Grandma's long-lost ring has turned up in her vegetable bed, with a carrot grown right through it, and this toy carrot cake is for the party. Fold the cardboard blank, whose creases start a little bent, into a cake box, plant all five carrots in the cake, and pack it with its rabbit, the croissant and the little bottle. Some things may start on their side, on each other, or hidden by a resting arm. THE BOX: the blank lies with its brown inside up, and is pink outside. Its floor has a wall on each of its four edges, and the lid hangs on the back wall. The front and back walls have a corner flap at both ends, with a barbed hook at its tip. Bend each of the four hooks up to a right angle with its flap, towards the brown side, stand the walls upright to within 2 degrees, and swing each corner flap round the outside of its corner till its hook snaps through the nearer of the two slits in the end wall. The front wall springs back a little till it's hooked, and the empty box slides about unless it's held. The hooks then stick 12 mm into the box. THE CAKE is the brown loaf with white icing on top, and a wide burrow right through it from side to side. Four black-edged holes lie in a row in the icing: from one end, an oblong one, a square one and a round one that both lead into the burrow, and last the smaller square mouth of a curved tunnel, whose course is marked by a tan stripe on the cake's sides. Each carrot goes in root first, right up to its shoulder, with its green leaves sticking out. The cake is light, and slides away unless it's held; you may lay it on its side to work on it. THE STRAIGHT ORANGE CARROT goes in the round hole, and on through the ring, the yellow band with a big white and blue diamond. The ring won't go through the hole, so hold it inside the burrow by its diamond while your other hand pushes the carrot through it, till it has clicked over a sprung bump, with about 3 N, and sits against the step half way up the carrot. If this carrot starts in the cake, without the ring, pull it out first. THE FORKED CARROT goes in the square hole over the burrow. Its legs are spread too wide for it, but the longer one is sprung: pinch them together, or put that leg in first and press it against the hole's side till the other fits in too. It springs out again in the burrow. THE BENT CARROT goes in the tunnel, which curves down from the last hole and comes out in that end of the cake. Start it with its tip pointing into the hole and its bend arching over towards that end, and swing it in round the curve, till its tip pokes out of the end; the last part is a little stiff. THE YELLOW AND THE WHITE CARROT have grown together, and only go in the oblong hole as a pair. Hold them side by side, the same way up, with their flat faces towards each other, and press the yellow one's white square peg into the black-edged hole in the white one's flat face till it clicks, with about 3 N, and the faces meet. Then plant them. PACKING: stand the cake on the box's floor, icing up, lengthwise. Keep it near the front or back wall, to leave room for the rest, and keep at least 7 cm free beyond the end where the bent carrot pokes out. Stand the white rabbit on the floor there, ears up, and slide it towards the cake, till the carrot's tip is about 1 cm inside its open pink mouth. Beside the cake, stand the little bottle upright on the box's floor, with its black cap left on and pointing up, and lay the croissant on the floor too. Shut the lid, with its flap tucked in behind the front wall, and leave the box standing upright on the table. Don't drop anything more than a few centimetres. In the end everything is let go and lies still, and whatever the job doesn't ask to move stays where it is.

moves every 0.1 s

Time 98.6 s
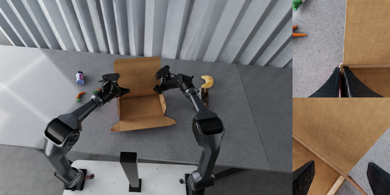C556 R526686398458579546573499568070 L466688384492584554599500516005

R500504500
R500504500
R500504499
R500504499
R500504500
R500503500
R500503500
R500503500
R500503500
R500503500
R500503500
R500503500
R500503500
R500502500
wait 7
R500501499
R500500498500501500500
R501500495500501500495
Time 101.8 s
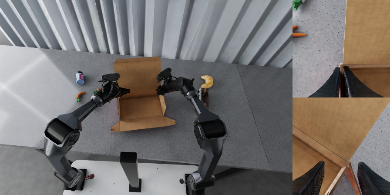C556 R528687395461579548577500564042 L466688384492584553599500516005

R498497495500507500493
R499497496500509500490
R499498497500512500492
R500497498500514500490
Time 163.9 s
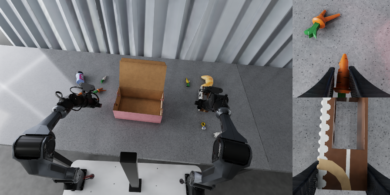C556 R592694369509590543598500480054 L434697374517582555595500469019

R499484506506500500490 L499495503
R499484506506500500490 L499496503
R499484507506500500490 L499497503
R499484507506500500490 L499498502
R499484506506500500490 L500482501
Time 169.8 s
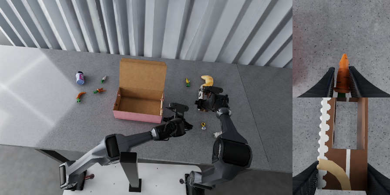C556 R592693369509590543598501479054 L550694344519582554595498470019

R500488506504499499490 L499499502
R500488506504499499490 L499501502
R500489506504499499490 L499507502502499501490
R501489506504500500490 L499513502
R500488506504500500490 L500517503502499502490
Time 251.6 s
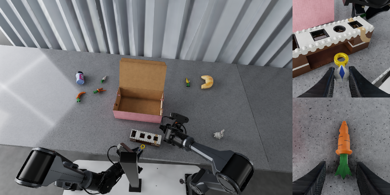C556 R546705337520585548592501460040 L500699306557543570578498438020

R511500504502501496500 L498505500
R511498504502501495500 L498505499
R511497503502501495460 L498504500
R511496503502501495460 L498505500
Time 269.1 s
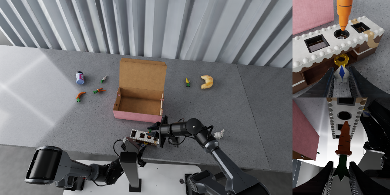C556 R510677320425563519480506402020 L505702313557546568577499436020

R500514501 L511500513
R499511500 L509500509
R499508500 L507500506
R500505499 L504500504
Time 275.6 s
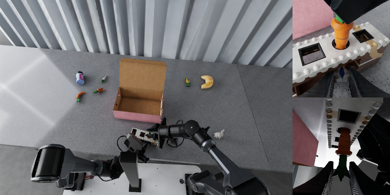C556 R510684321425563519482509402020 L508703317557547567576499436020

R501520502 L500497500
R501518502 L500497500
R502520500 L500498500
R502514500 L500498501
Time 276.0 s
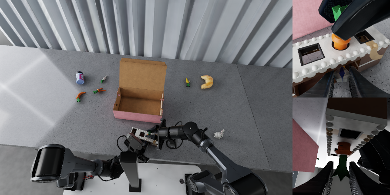C556 R510688322425562520481509402020 L508703317557548567577499436020

R502510499 L501497500
R501508499 L501497499
R501507499 L501497499
R502508499 L501495499502500498490
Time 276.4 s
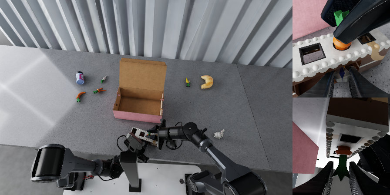C556 R510689322424562520481509402020 L508703318556548567577499436020

R501509499 L501493499502500498490
R501510499 L501490500503500497490
R501512499 L501487499505500496490
R502512499 L501484499505500496490
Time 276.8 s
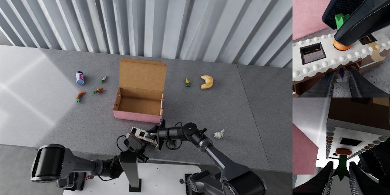C556 R510690322424562520481509402020 L507703318556547568577499437020

R502513499 L502482499506500495490
R502511498 L502483499505500495490
R503511498 L503482499506501495490
R504512498 L503483499505501495490
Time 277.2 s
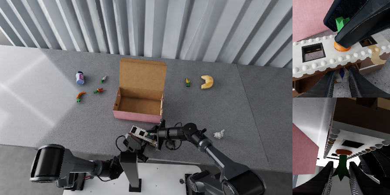C556 R509690322423561521480509402020 L507702318556546569578499437020

R504512498498500497490 L504484499505501496490
R504512498498500497490 L504484499505501495490
R504512498498500497490 L504484499506501495490
R504512498498500497490 L504485499508501494490
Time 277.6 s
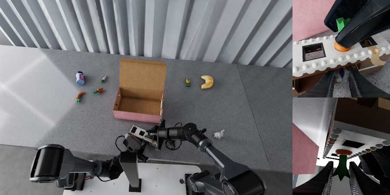C556 R509690322423561521480509402020 L507702318556545569578498437020

R504512498498500497490 L504485499509501493490
R504512498498501497490 L505486499510501492490
R504512498498501497490 L505487499511501492490
R504512498498500497490 L504487500510501493490
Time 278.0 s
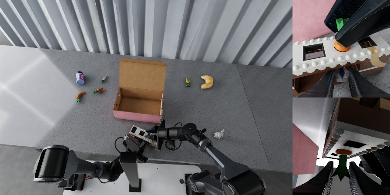C556 R509690322423561521480509402020 L507702318558539571578499437020

R504512498498500497490 L504486500508501493490
R504512498498500497490 L504486500507501494490
R504512498498501497490 L504485499506501494490
R504511498498501498490 L504485499505500495490
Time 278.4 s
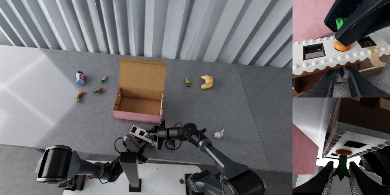C556 R509690322423561521480509402020 L507702318559537572577499437019

R504511498498500498490 L504485500504500496490
R505512498498500497490 L504484499503500497490
R505511498498501497490 L505483499501500499490
R505511498498501498490 L505483500499500499490
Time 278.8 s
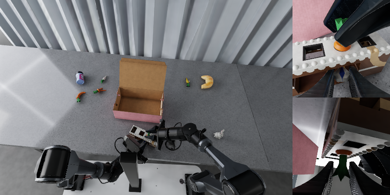C556 R509690322423561521481509402020 L506702318558539571577500437019

R505511499498501498490 L505483500499500499490
R505511499498501497490 L505483500
R505511499498501497490 L505483500502501497490
R505512498498501497490 L505484500503501497490
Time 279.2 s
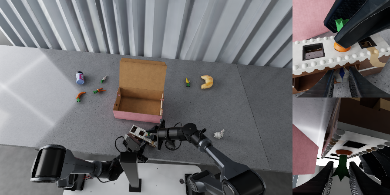C556 R509690322423560521480508402020 L506701318557543570578499437019

R505512498499500497490 L505484500503501496490
R505511498499500497490 L505485500503501496490
R505511499499500497490 L506486500503501497490
R505509499499500497490 L506489500503501497490
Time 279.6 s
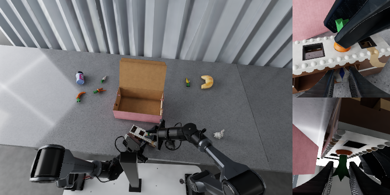C556 R509690322423560521480508402020 L506701318557544570578499437019

R505507498499500497490 L506492500502501498490
R505505499499500497490 L506494500
R505504499499500497490 L506495500501501498490
R505504498 L505495500
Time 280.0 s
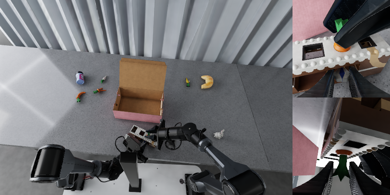C556 R509690322424561520480507402020 L507701317557544569577499436019

R504503499 L505495500
R504503499 L505494500
R504503499 L504494500
R503503499 L504494500
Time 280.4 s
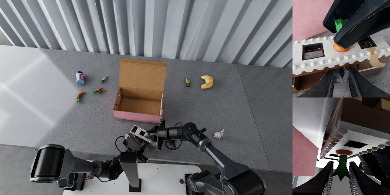C556 R509690322424562520480507402020 L507702317558544569577499436019

R503503499 L504494500
R503503499 L504495500
R503503499 L504494500
R503503499 L504494500
R503503499 L504494500
R503503499 L504494500
R502503499 L503495500
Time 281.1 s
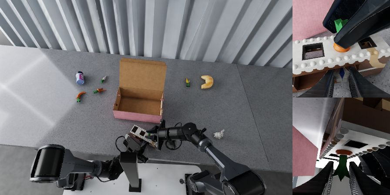C556 R510690322424562520480507402020 L507702317558544569577499436019

R502503499 L503495501
R502503500 L502495501
R502503500 L502495501
R502502500 L502495501
R502502500 L502495501
R502502500 L502495501
R502503500 L502495501
R502503500 L502495501
R502502500 L502495501
R502502500 L502495501
R502502500 L502495501
R502502500 L501496501
R501503499 L501496501
R501502500 L501495501
R501503500 L501495501
R501502499 L501497501
R501502499 L501498501
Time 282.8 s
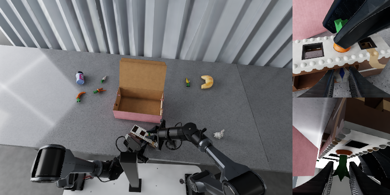C556 R510690322425563520481508402020 L507702317558544569577499436019

R501502500 L501501501
R501502500 L500504500
R501502499 L500505500
R501502499 L499507499
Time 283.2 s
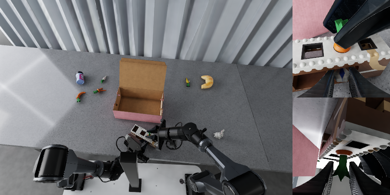C556 R510690322425563521480508402020 L508702318558542570577498437019

R500502498 L498506498
R500502498 L497506498
R499502497 L497506498
R499502497 L497506498
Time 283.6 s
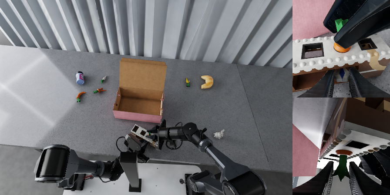C556 R510690322425563521480508402020 L508702318559541570577497437019

R499502497 L497506498
R499502497 L497506498
R499502497 L497506498
R499502498 L497506498
R500502498 L497505498
R500502498 L498505498
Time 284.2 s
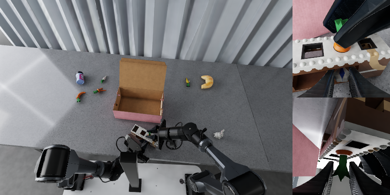C556 R510690322425563521480508402020 L508702318559540570577498436019

R500502498 L498505498
R500502498 L497505498
R500502498 L497505498
R500502498 L498505498
R500502498 L498505498
R500502498 L497505498
R500502498 L497505498
R500502498 L498505498
R500502498 L498505498
R500502498 L498505498
R500502498 L498505498
R500502498 L498505498
R500502498 L498505499
R500502498 L498504499
R500502498 L498504499
R500502498 L498504499
R500502498 L498504499
R500502498 L498503499
R500502498 L498502499
R500502498 L498500499
R500502498 L498498499
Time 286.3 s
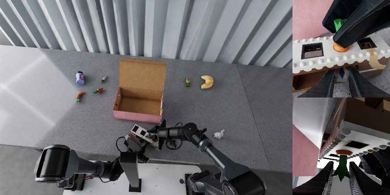C556 R510690322425562521480508402020 L508702318559540570577499436019

R500502499 L498498499499500501514
R500502499 L499498499499499501510
R500501499500500500514 L499498499499499500507
R500501499500500500514 L499498501
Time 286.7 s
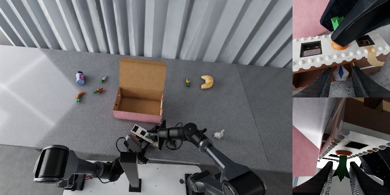C556 R510691322425563520480507402027 L508702317559541570576501435029

R500502499499500499511 L499497502
R499497502 L499497502
R498495504 L499497502
R498495504 L499497502
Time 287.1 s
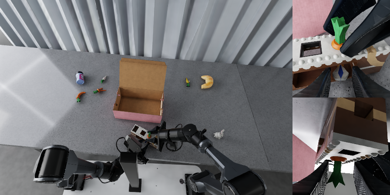C556 R511692321425564519480506402033 L508702317559541570576501435029

R498494505 L498497500
R498494505 L497497499
R498494505 L491498492
R498494505 L485499487
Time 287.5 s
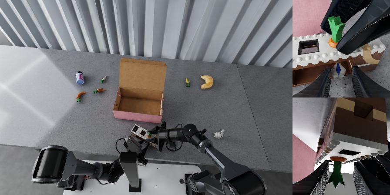C556 R511692321426564519480506402033 L507702314560541569576499435029

R498494505 L481500485
R498494505 L480499486
R499495503 L484499491
R499498502 L488499496499497500500
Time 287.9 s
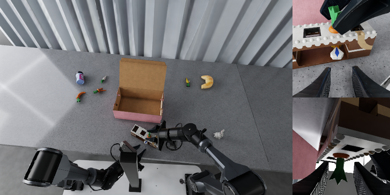C556 R510691321425564520480507402033 L503702309560541569576499435029

R499498501 L492499501
R499498501 L494500503
R500498501 L495501503
R500498502 L496501503
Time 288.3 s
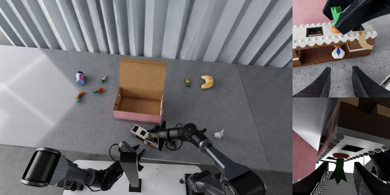C556 R510691321425564520480507402033 L502701309559541569576498436029

R499498502 L496501503
R499498502 L496501503
R499498501 L496501503
R499499501 L496502503
R500499501 L496502503
R500499502 L497501502
L498501502
L498501501
L498501501
R500499501 L498501501
R500499501 L498501502
L498501502
L498501502
R500498501 L499501501
L499501501
hold
L499501501
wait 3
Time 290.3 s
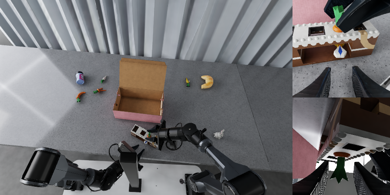C556 R510691322425563520480507402033 L501701309559542569577498436029

R503492499 L499501501500500500511
R506485499 L499501501500500500511
R511472496 L499496499500500500506
R514463494 L498491498
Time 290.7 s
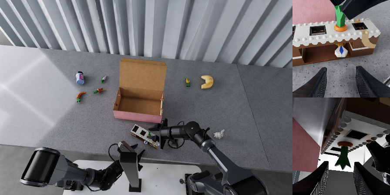C556 R513685322425563520480508402033 L501701309558542570577498436039

R512458494502498500537 L494477495
R508456494504497499537 L491464493500499499500
R506471495516489494522 L489458508499493496500
R505487496525482491500 L488456524498488493500
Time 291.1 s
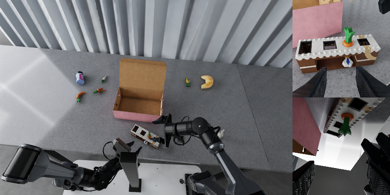C556 R516673320426564520489517402070 L496690311555540573581496441039

R505498497533476488500 L483456542499482489500
R504501498537473487500 L479457553500479487500
R504501499538471487500 L473457556501478486500
R504501501539471487500 L470456554502479486500
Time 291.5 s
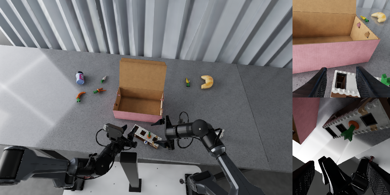C556 R518674318430568520529553421070 L486675331536534587593480470039

R504501502539471487500 L466456550504480487500
R504502503539471487500 L463455548505480488500
R505503504539471486500 L459456544506481488500
R505505504539471486500 L456455541506482488500
